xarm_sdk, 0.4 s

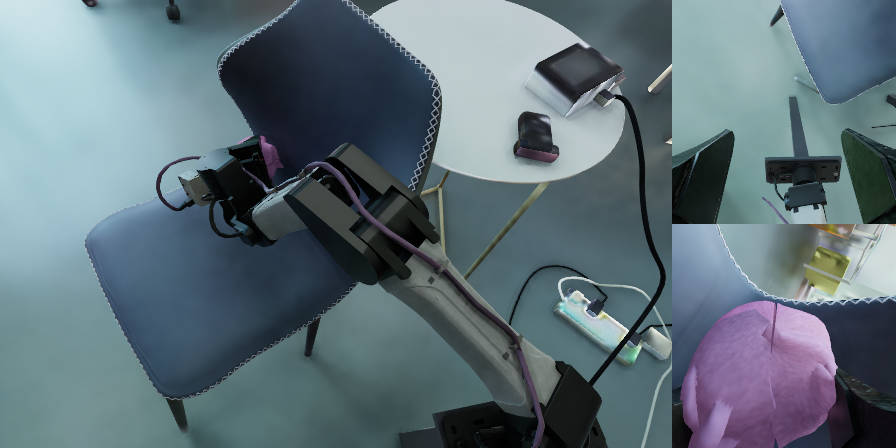R 554 2 521, 92 -1 -40, 40 16 90, 64. L 280 332 899, 45 -1 -89, 0 -100 1, 87. Camera 31 -6 1162, 47 -16 -87, -19 -98 8
right.set_servo_cartesian([554.2, 2.1, 521.4, 113.9, 8.9, 93.0])
right.set_gripper_position(622)
left.set_servo_cartesian([280.4, 332.3, 898.8, 179.6, -26.9, 0.1])
left.set_gripper_position(850)

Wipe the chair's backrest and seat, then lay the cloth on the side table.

right.set_servo_cartesian([522.5, -25.1, 513.6, 116.1, -1.2, 94.3])
right.set_gripper_position(566)
left.set_servo_cartesian([280.4, 332.2, 898.8, 179.5, -26.9, 0.0])
